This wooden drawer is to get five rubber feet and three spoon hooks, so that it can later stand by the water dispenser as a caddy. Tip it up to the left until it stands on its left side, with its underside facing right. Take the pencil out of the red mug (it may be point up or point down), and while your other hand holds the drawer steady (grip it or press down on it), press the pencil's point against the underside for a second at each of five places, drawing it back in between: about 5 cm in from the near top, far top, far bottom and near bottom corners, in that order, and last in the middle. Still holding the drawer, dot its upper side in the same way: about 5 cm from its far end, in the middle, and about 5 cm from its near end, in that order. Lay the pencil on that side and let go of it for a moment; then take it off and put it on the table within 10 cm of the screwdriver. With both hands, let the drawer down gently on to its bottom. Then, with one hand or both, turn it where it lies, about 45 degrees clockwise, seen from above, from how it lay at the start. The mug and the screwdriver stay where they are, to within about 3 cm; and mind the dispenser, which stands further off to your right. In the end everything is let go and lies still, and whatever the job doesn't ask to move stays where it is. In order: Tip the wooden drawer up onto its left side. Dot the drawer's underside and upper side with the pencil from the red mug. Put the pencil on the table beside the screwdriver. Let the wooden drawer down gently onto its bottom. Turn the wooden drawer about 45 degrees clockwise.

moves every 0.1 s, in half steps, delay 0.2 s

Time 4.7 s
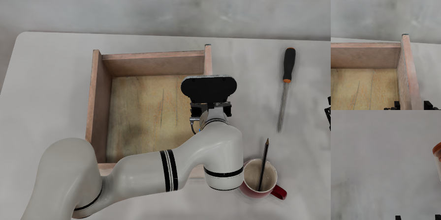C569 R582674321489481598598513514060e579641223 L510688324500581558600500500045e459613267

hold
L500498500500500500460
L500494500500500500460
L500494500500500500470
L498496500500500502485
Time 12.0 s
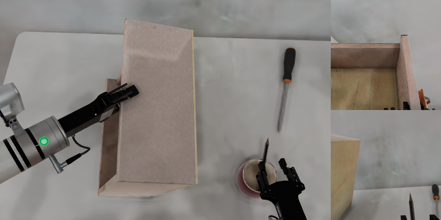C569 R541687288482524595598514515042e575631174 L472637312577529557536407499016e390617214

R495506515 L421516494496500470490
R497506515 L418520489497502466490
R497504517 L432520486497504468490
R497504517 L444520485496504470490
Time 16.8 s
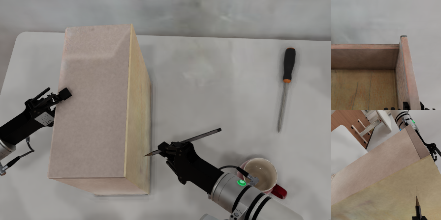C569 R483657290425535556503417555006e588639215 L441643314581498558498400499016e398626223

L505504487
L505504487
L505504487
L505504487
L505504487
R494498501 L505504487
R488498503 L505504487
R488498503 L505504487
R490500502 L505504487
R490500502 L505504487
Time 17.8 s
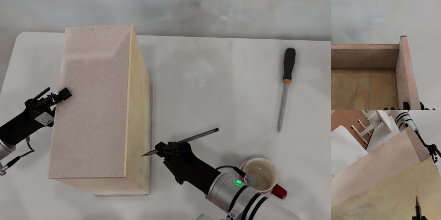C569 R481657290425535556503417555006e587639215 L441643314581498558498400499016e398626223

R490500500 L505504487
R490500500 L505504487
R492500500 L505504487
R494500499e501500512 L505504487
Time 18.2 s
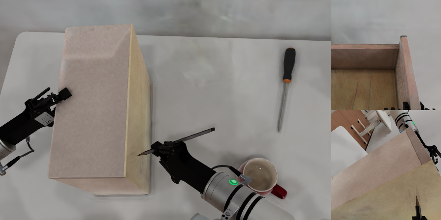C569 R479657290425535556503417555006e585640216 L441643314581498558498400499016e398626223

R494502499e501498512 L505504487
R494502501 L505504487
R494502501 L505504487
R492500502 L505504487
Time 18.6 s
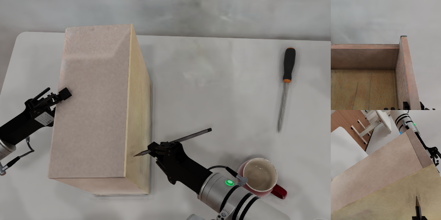C569 R478657290425535556503417555006e584640217 L441643314581498558498400499016e398626223

R492502502 L505504487
R492500500 L505504485
R500500500 L507504484
R500500500 L508504482
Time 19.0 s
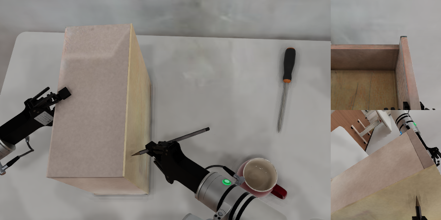C569 R476657290425535557503417555006e583641217 L440643314581498559499400499016e398626223

L508504482
L508504482
R498500500 L509504484
R496500501 L509504484
L509504484
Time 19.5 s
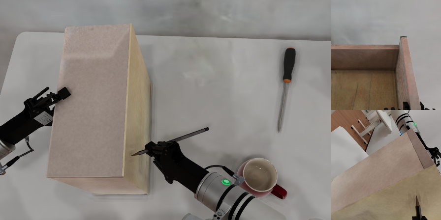C569 R476657290425535556503417555006e583641217 L440643314581498559498400499016e398626223

L509504484
L509502486
L509502486
L509504486
L509504486
L509502486
L509502486
L509504486
L509504486
L509502486
L509502486
L509504486
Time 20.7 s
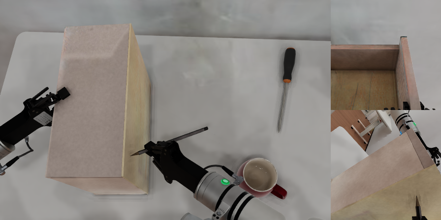C569 R476657290425535556503417555006e583641217 L440643314581498559498400499016e398626223

L509504486
L509502486
L511502485
R510500500 L511504485
R520500500 L509504486
R531500522499502496494 L509504486
R534502544499506494494 L509504486
R526498582498508490494 L509504486
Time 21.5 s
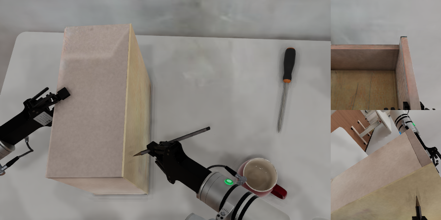C569 R479657292426536557503417556006e585639221 L440643314581498559498400499016e398626223

R520502612495510487494e494472608 L509504486
R510494633497510484494 L509504486
R505494640496510482494 L509504486
R496492636497510484494 L509504486
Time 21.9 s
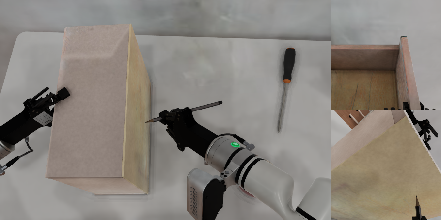C569 R484657314433543561501419559006e583634237 L440643314581498559498400499016e398626223

R490492627497510486494 L509504486
R483494592498508490494 L509504486
R478492562501504494494 L509504486
R477496527e478474529 L509504486
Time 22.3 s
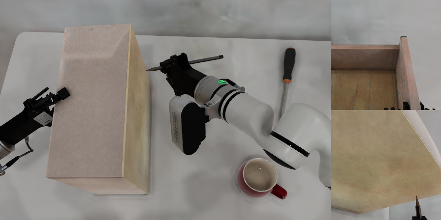C569 R483656339443551564498421561006e575625255 L440643314581498559498400499016e398626223

R484496510e489484517 L509504486
R488498503 L509504486
R490498502 L509504486
R488500501 L509504486
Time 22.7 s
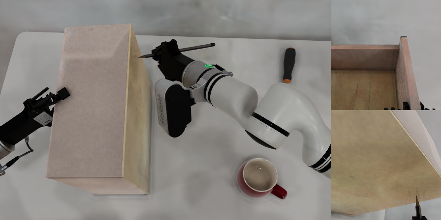C569 R479656342443551564497421561006e570621260 L440643314581498559498400499016e398626223

R490500502 L509504486
R496500501 L509504486
L509504486
L509502486
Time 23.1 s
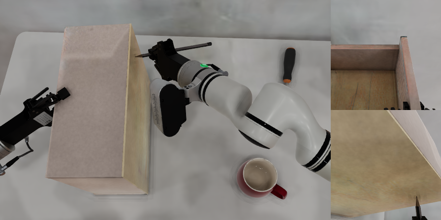C569 R478656342444552565497421561006e569621261 L440643314581498559498400499016e398626223

L509502486
L510504488
L510504488
L510504488
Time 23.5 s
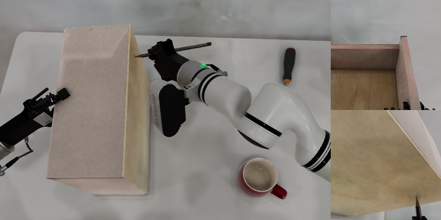C569 R477656342444552564497421561006e569621261 L440643314581498559498400499016e398626222

L510504488
L510504488
L510504488
L510504488
L510504488
L510504488
L510504488
L510504488
L510504488
R496498501 L510504488
R494498501 L510504488
R492498500 L510504488
R500500500 L510504490
L510504490
L510504488
L510504488
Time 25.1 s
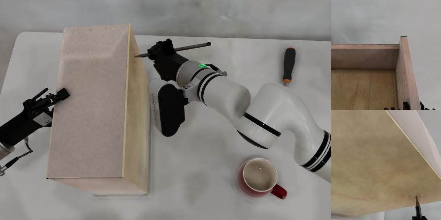C569 R477656342444552565498421561006e568621261 L440643314581498559498400499016e398626222

R498500500 L510504490
R496500501 L510504490
R496500501 L510504488
L510504490
L510504490
L510504490
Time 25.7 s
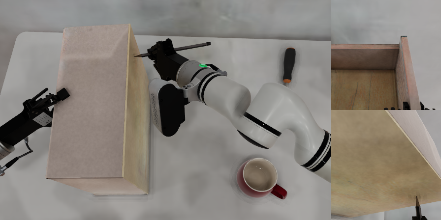C569 R477656343444552565497421561006e569621261 L440643314581498559498400499016e398626222

L510504490
L510504490
L510504490
L510504490
L510504490
L510504490
L510504490
L510504490
L510504490
L510504490
L510504490
L510504490
R508500498 L510504490
R518500500 L510504490
R529522500498502498494 L510504490
R538546504497504495494 L510504490
R535588503496506491494 L510504490
R528614504494506491494 L510504490
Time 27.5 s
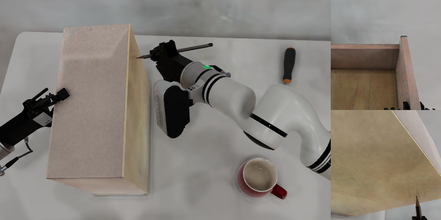C569 R480659342443552564497421561006e570622259 L440643314581498559498400499016e398626222

R516638497492506490494e474524483 L510504490
R510642498492506491494 L510504490
R501636496494504489494 L510504490
R493626497494506491494 L510504490
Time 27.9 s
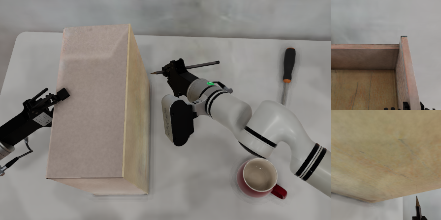C569 R483685342449558564495424565006e565627256 L440643314581498559498400499016e398626222

R480592494494504493494 L510504490
R478564492495502495494 L510504490
R479528496 L510504490
R487512499 L510504490
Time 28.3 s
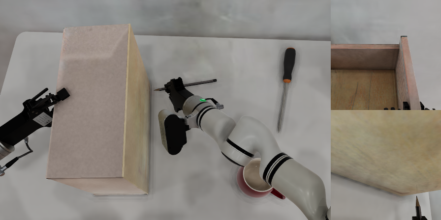C569 R480704342453562563494426567006e553628254 L440643314581498559498400499016e398626222

R490504500 L510504490
R492504500 L510504490
R494504501 L510504490
R492500502 L510504490
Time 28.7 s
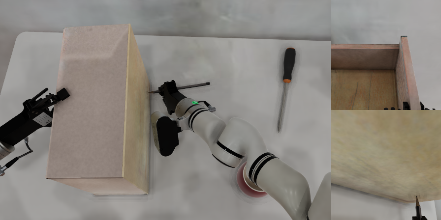C569 R477705342454563563494427568006e547626256 L440643314581498559498400499016e398626222

R494498501 L510504490
R494498499 L510504490
R494498499 L510504490
R494496499 L510504490
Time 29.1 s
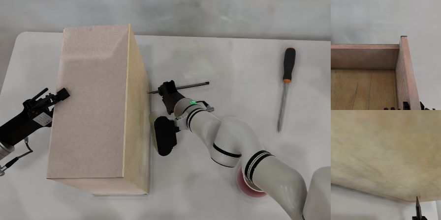C569 R477706342455563563494427568006e545625257 L440643314581498559498400499016e398626222

R494496499 L510504490
R494496499 L510504490
R494496499 L510504490
R494496499 L510504490
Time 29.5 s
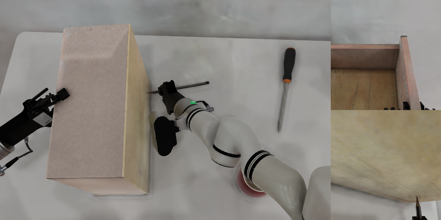C569 R477706342455563563493427568006e547625257 L440643314581498559498400499016e398626222

R494496499 L510504490
R494496499 L510504490
R496498499 L510504490
R496498499 L510504490
R496498499 L510504490
R496498499 L510504490
R496498499 L510504490
R496498499 L510504490
R506498499 L510504490
R516498499 L510504490
R528500478500498500494 L510504490
R538504459497498497494 L510504490
R541510424491496496494 L510504490
R541512397489494494494 L510504490
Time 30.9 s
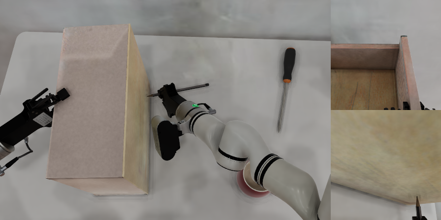C569 R479704334451563560491428568006e557629253 L440643314581498559498400499016e398626222

R533512374487494495494 L510504490
R528514363486492493494e571512467 L510504490
R517514368487492495494e552506475 L510504490
R514510384491492494494 L510504490
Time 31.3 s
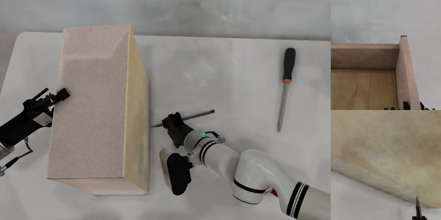C569 R480705309448568551486434574006e570633248 L440643314581498558498400499016e398626222

R505510417492496493494 L510504490
R498510443493498495494 L508504490
R495506475 L508504490
R495506495 L508504490
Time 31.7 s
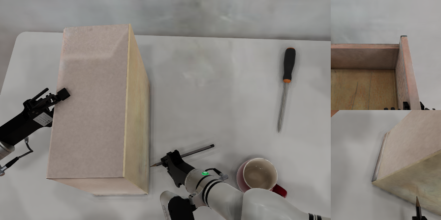C569 R479705290446572544480438576006e574635243 L440643314581498558498400499016e398626222

R497508505 L508504490
R497508505 L508504490
R497506503e489492517 L510504490
R494502501e492490518 L510504490
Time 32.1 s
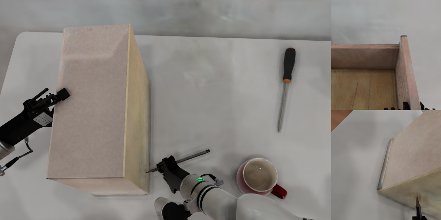C569 R477706289447573544479439577006e573635244 L440643314581498558498400499016e398626222

R496500501 L508504490
L508504490
L510504490
L510504490
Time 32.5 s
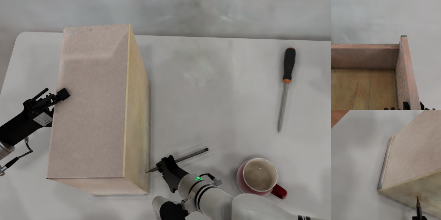C569 R477706290448573544479439577006e572634245 L440643314581498558498400499016e398626222

L510504490
L510504490
L510504490
L510504490
L510504490
L510504490
L510504490
L510504490
L510504490
L510504490
L510504490
L510504490
R508500500 L510504490
R518500500 L510504490
R530486518502502500494 L510504490
R543476538503506497494 L508504490
R539452569508508498494 L508504490
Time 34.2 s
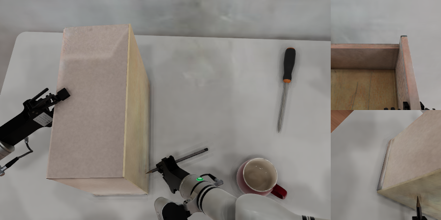C569 R478704289446572543480439576006e574633246 L440643314581498558498400499016e398626222

R531434587510510498494 L508504490
R517424597512510497494 L508504490
R508424594512510497494 L508504490
R497442574508508498494 L510504490
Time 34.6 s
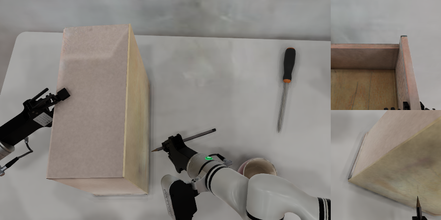C569 R481691305447569550485434574006e576627252 L440643314581498558498400499016e398626222

R494462557506506499494e479468535 L510504490
R494486530 L510504490
R497498515 L508504490
R497506507 L508504490
